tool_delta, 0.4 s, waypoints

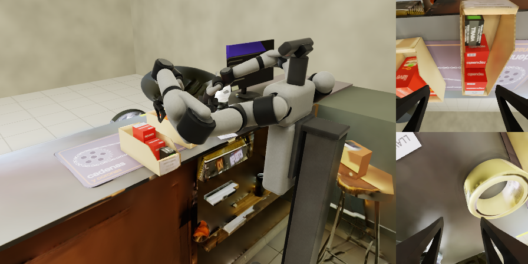R 39 531 1407, -16 96 22, -99 -15 -7, 52. L -110 407 1056, -24 93 28, -74 1 -67, 89. Camera 615, 0 41 91, 100 0 0

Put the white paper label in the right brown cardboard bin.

R521465506503513533511 L497500496499499501501
